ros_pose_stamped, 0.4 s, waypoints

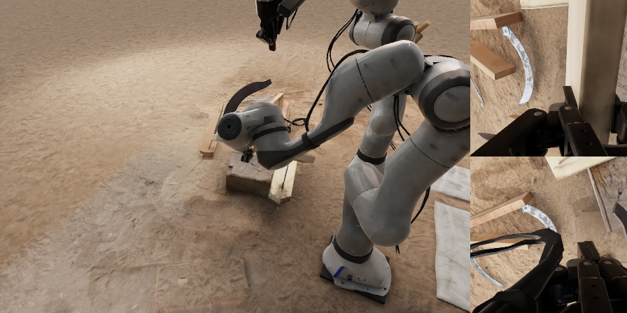R 418 -22 606, -5 -29 -96, 19 94 -29, 0. L 414 111 283, 7 -69 -72, -7 72 -69, 25. Camera 110 861 943, 34 -67 -66, -89 -45 -1
right_pose: {position: {x: 0.4184, y: -0.0224, z: 0.6063}, orientation: {x: -0.099, y: -0.984, z: 0.146, w: 0.009}}
right_gripper: {position: 0.0000}
left_pose: {position: {x: 0.4141, y: 0.1110, z: 0.2832}, orientation: {x: -0.047, y: 0.927, z: -0.371, w: 0.021}}
left_gripper: {position: 0.0254}

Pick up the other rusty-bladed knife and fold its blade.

right_pose: {position: {x: 0.4153, y: -0.0177, z: 0.6072}, orientation: {x: -0.098, y: -0.984, z: 0.146, w: 0.008}}
right_gripper: {position: 0.0004}
left_pose: {position: {x: 0.3925, y: 0.0700, z: 0.2940}, orientation: {x: -0.031, y: 0.905, z: -0.424, w: 0.012}}
left_gripper: {position: 0.0000}
